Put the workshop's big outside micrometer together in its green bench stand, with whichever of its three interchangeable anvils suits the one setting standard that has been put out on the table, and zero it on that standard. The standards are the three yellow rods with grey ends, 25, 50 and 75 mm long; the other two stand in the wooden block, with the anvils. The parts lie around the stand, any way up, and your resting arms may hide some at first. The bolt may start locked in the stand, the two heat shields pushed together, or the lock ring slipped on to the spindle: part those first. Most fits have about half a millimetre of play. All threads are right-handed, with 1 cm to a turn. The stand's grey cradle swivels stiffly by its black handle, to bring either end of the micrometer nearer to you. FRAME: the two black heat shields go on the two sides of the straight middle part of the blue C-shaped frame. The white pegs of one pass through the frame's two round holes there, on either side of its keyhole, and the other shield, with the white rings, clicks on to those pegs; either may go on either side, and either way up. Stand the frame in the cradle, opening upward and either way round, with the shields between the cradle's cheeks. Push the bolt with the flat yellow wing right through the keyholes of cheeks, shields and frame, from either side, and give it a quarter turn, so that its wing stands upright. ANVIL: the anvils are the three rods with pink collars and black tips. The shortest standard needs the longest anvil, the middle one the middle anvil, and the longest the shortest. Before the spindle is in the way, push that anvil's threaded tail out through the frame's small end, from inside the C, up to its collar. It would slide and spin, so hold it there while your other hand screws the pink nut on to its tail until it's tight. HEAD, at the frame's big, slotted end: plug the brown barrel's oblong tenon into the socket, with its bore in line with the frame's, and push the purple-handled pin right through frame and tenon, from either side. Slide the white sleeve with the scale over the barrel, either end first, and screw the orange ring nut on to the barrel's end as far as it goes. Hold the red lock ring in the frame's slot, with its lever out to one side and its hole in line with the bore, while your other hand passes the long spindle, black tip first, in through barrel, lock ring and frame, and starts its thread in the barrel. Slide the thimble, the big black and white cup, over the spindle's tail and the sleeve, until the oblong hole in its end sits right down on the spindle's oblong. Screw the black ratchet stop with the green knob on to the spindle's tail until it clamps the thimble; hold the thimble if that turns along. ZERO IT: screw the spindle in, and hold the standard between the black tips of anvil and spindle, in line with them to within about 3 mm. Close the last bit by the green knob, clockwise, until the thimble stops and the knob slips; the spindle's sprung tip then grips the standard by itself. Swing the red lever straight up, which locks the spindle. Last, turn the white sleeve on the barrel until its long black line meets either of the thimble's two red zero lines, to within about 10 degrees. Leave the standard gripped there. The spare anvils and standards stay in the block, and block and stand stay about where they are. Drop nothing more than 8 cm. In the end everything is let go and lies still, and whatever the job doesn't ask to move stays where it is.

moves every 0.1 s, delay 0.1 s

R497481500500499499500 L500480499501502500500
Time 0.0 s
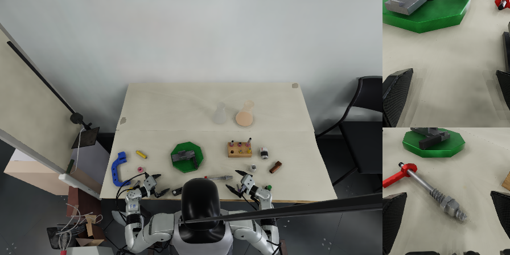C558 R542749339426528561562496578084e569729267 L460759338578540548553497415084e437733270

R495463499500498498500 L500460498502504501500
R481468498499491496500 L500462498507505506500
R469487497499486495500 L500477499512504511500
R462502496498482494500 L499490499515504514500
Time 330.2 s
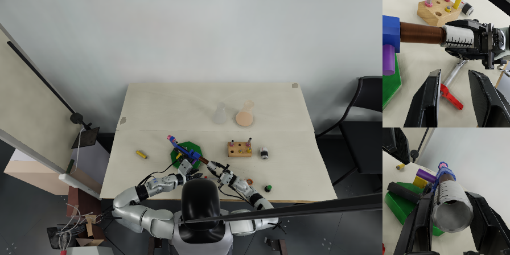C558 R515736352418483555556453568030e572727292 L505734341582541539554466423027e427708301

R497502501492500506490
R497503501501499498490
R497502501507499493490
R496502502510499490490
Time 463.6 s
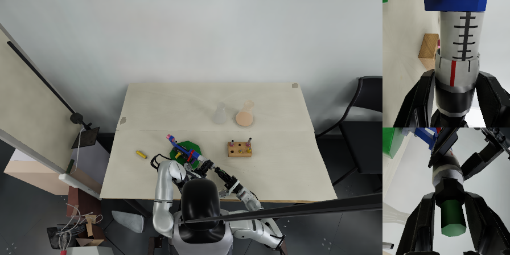C558 R525737346429485569475414456028e573727274 L517737355559514579511401509037e474688328

R498500502
hold
hold
R498499502
R496499504
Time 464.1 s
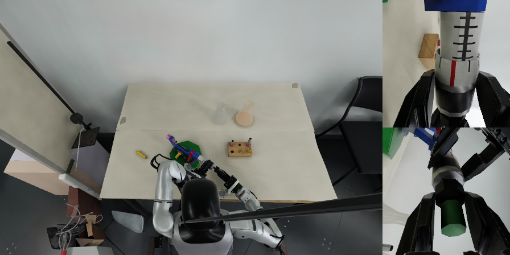C558 R524737347429485569475414456028e573728274 L517737355559514579511401509037e474688328

R497499503
R498499502
hold
hold
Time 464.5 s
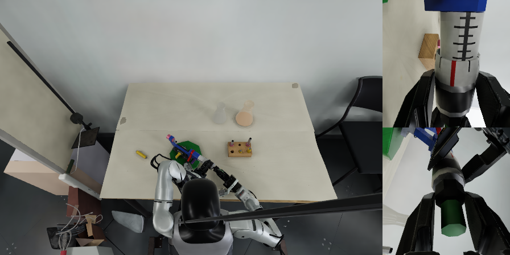C558 R523737347429486569475414456028e572728275 L517737355559514579511401509037e474688328

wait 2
R499499501495500505490
R499499501489500509490
R500499500485499513490
R500499500484499514490
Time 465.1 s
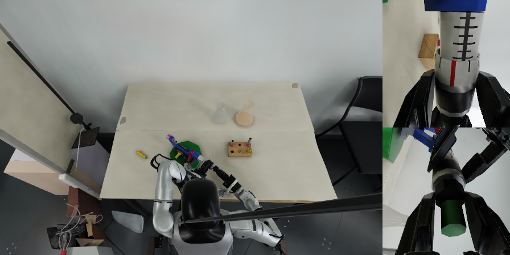C558 R523737347430487570480410463028e572728275 L517737355559514579511401509037e474688328

R500500500483499514490
R500500500483499514490
R500499500483499514490
R500499500483499514490
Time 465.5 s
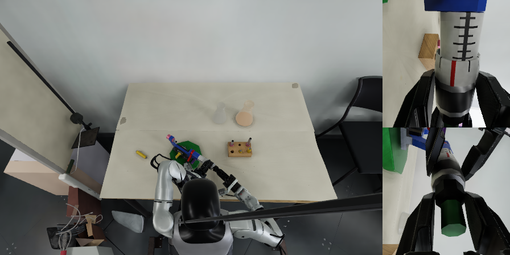C558 R523737347431490571495402481028e573727275 L517737355559514579511401509037e474688328

R500499500483499514490
R500499500483499513490
R500499500483499513490
R500499499483499514490
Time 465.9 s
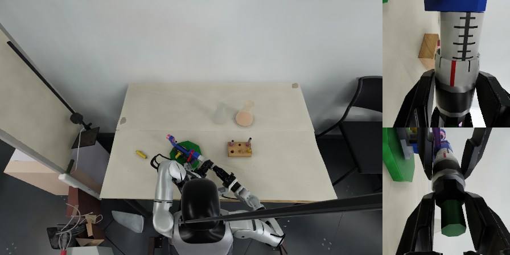C558 R523737348431495572509400502028e574726275 L517737355559514579511401509037e474688328

R501499500483499514490
R501499500483499514490
R501499500484499514490
R501499500484499514490
